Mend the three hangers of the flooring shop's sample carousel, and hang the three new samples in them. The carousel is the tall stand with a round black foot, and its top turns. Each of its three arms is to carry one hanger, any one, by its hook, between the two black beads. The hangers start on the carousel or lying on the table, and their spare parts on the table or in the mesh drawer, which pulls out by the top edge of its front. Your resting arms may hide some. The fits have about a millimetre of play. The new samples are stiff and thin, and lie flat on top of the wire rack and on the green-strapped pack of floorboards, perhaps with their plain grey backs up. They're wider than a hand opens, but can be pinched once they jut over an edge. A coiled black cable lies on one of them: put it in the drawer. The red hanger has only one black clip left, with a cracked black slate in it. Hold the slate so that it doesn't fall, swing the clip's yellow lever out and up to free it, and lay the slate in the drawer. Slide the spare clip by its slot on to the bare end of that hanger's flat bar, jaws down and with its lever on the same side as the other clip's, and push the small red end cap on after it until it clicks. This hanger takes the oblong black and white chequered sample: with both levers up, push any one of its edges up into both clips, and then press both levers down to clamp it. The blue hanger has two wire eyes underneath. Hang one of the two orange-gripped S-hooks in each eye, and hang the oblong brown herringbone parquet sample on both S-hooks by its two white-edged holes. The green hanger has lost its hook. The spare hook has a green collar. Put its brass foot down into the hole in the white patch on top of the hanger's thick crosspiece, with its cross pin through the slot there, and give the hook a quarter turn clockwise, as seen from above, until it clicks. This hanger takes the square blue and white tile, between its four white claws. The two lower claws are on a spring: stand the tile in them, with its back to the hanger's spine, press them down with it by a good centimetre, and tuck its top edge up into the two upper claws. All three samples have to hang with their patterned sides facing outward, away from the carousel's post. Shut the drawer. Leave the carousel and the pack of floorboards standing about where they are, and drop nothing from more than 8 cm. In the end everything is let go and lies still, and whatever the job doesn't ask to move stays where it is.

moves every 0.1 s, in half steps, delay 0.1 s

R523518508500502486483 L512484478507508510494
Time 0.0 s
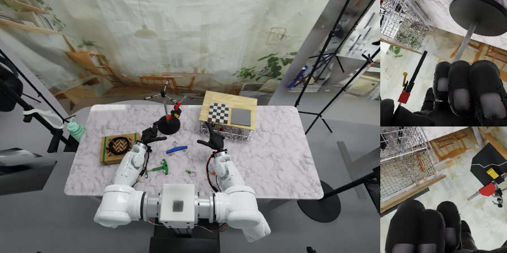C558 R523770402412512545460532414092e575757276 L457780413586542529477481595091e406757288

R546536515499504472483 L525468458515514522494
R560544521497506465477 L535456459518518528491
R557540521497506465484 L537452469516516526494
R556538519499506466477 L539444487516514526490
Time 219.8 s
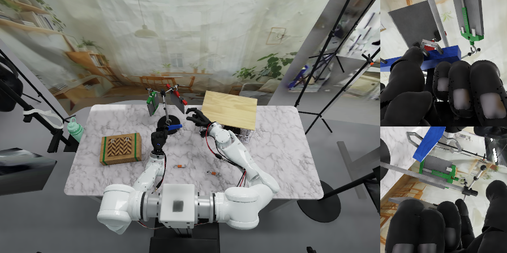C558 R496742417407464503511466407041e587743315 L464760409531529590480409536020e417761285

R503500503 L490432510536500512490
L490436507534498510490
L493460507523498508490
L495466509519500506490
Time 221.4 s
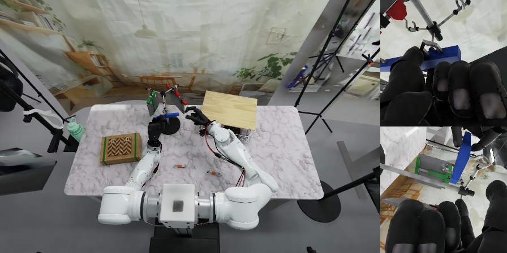C558 R496742418407464503510466407040e586743316 L461745417528502596491401505020e419761299

L501494499
L501494499
L501494499
hold
hold
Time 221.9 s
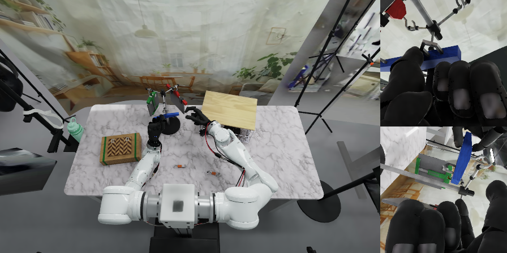C558 R497742418407464503510466407040e586743316 L461744417529501596491401504020e419761300

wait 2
L496502507506500500490
L492502512511500500490
L491502527507500498490
L493502537
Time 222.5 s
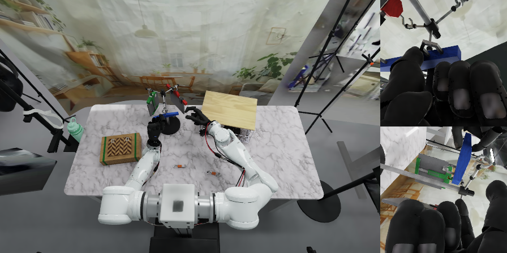C558 R497742418407464503510466407040e586743316 L460744419529497596490400499020e421760303

L497498527
L496498521
L496500521
L498500523
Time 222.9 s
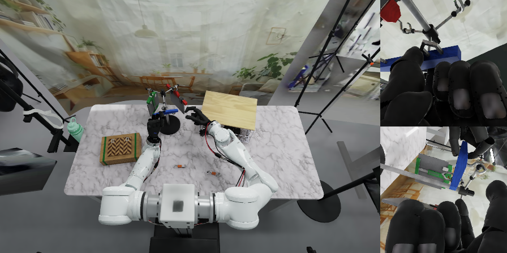C558 R497742418407464503510466407040e586743316 L459744424529496596490400499020e422759308

L498500520
L499506513500502500490
L499510507500504500490
L499514504499506499490
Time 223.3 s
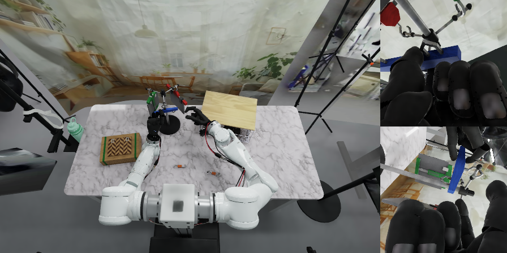C558 R497742418407464503510466407040e586743316 L459745427530496595490400499020e423758311

L499514504499506499490
L499510504
L500504503
hold
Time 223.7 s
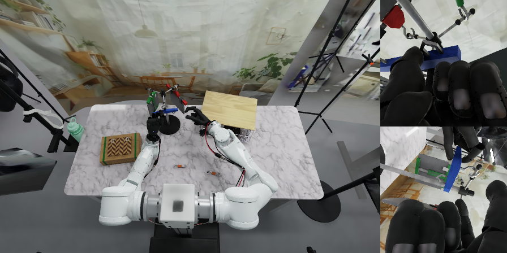C558 R497742418407464503510466407040e586743316 L458747427533497594490401500020e424758312

hold
hold
L500500500500500500514
L500500500500500500511
L500500500500500500506
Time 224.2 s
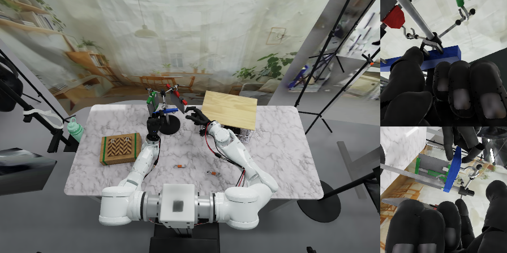C558 R497742418407464503510466407040e586743316 L459747427533497594490401500025e424758312

hold
hold
hold
L498500479
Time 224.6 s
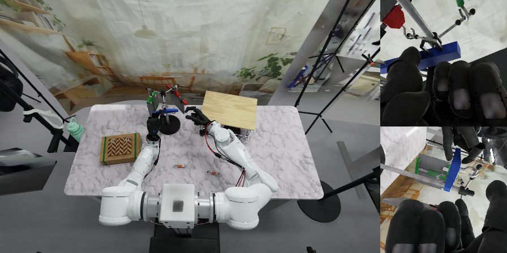C558 R497742418407464503510466407040e586743316 L459747427533497594490401500025e423758311

L499500458
L501512446494500500500
L505522447489502500500
L514538453475504501500
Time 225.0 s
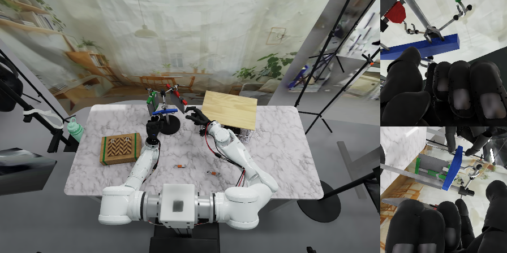C558 R497742418407464503510466407040e586743316 L459748419533500594489401504025e420760303

L520552455465504500500
L527558454462504500500
L530562454462504500500
L519536468480504501500
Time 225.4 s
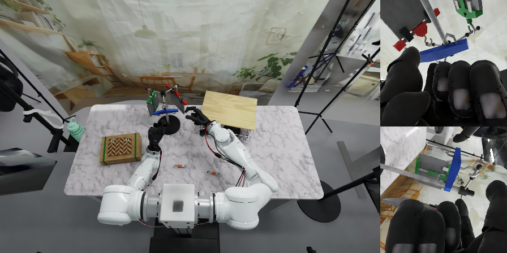C558 R497742418407464503510466407040e586743316 L463759411535524591488405530025e415760291

L517536470479504502500
L520550467469502501500
L519538471477502501500
L520536470477502501500
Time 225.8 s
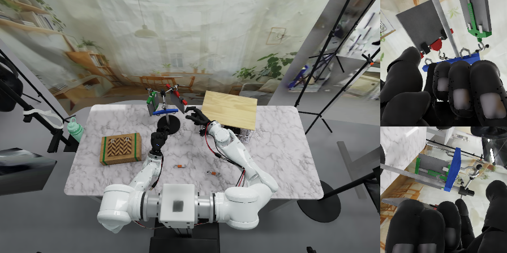C558 R497742418407464503510466407040e586743316 L466767406536539585489411545025e412760284

L521546465469502501500
L517536470477504501500
L517534470477502501500
L520546464467502500500
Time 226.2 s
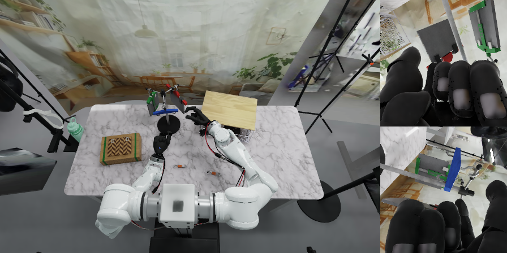C558 R497742418407464503510466407040e586743316 L469774401536554576490421560025e410758279

L528554452462504500500
L524554454462502503500
L525550452462502503500
L525548452463504501500
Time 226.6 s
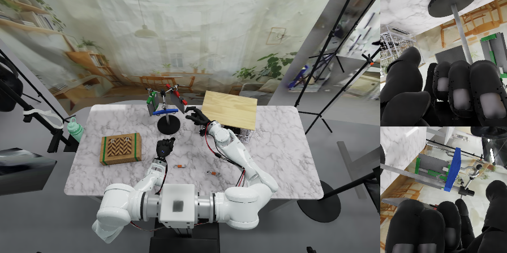C558 R497742418407464503510466407040e586743316 L474786393536573558491441580025e408757275

L525546452463504501500
L522548453462502503500
L524546451462502503500
L524544451463502501500
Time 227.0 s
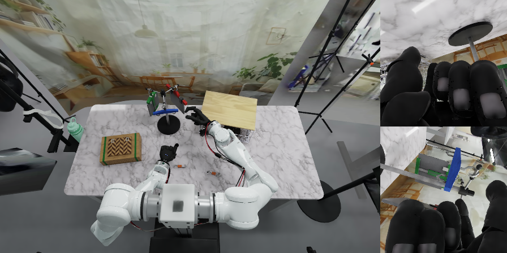C558 R497742418407464503510466407040e586743316 L478796383535587535493465593025e408757273

L516524471480502501500
L513520474483502501500
L515526470476500502500
L517524470476500502500
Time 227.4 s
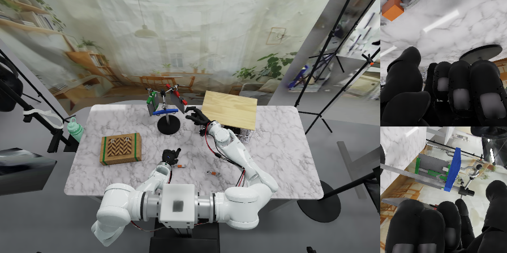C558 R497742418407464503510466407040e586743316 L480802377534592519494482598025e409757273

L512510484489502500500
L508510488492502500500
L507512484489500500500
L508512486489500500500
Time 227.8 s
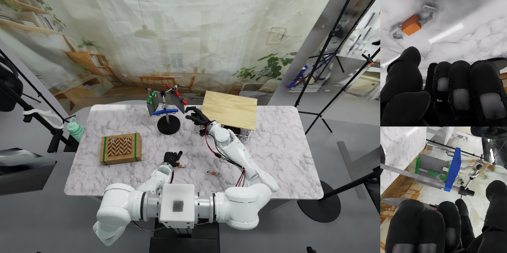C558 R497742418407464503510466407040e586743316 L482805374533594510494491599025e410758273

L508510488492502500500
L507508490492502500500
L505510489490500502500
L505508489492500500500
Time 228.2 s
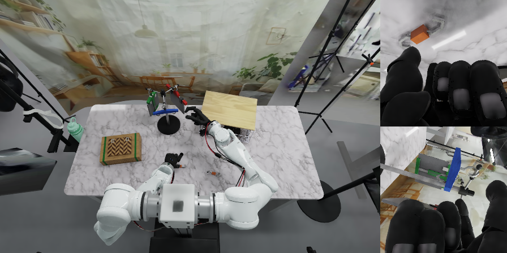C558 R497742418407464503510466407040e586743316 L483807371533594504495498600025e411758274

L507506490494500500500
L504504493
hold
hold
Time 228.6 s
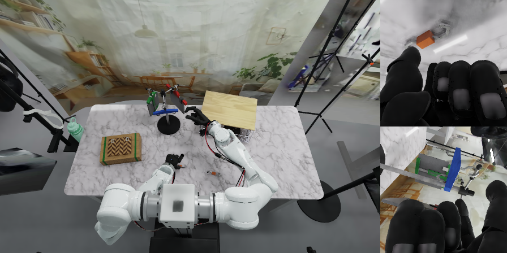C558 R497742418407464503510466407040e586743316 L484808370533594501495500600025e411758274

hold
L500518500
L501530501
L500534500
L500526500497500500500
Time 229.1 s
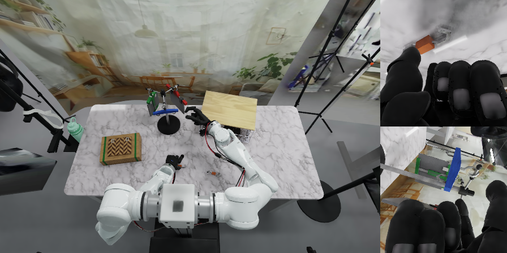C558 R497742418407464503510466407040e586743316 L484812370533594502495500600025e412759274

L500520500
L501516501500500500494
L501516501500500500494
L500516500
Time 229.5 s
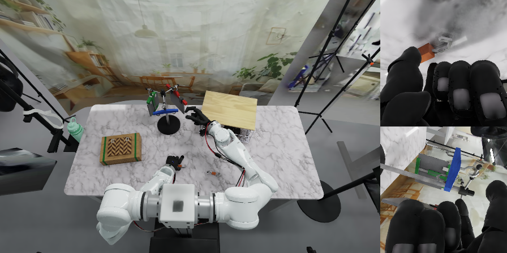C558 R497742418407464503510466407040e586743316 L484816371532595501495501600021e413759275

L500514500
L501512499
L503508500500500500480
L503502500500500500480
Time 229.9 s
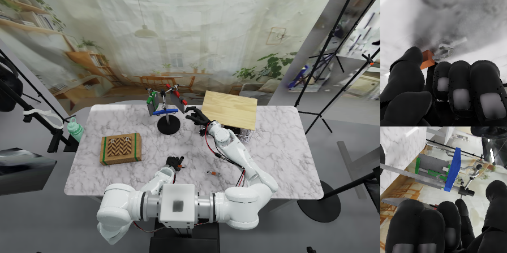C558 R497742418407464503510466407040e586743316 L484818371532595501494501600011e413759275

L500500500500500500492
L500500500500500500492
L500500500500500500492
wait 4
L499474501
L500446503500500497492
L501440520507500484492
